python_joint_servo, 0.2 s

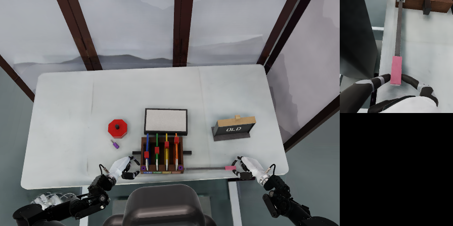R joints 13 -57 28 80 -67 -12 18, 326 -317 30, -1 72 -69, 99 8 7, 15, tips -29 133 182, -34 166 190, -34 130 137, -57 132 135, -75 133 133. L joints -24 33 -20 -103 78 26 30, 326 102 35, 0 -83 -55, 100 1 -1, 24, tips 48 128 182, 54 169 189, 48 129 136, 70 131 131, 89 132 128. Camera 1 -12 1275, 43 -2 -90, -1 -100 2
right.servo_j([0.233, -0.987, 0.497, 1.398, -1.174, -0.212, 0.308])
right.gripper.move(0.015)
right.move_thumb(-0.029, 0.133, 0.182)
right.move_index(-0.034, 0.166, 0.190)
right.move_middle(-0.034, 0.130, 0.137)
right.move_ring(-0.057, 0.132, 0.135)
right.move_little(-0.075, 0.133, 0.133)
left.servo_j([-0.417, 0.581, -0.351, -1.804, 1.367, 0.448, 0.528])
left.gripper.move(0.024)
left.move_thumb(0.048, 0.128, 0.182)
left.move_index(0.054, 0.169, 0.189)
left.move_middle(0.048, 0.129, 0.136)
left.move_ring(0.070, 0.131, 0.131)
left.move_little(0.089, 0.132, 0.128)

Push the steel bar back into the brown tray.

right.servo_j([0.237, -0.984, 0.494, 1.413, -1.181, -0.214, 0.292])
right.gripper.move(0.001)
left.servo_j([-0.415, 0.581, -0.354, -1.804, 1.368, 0.446, 0.529])
left.gripper.move(0.022)
left.move_thumb(0.048, 0.127, 0.182)
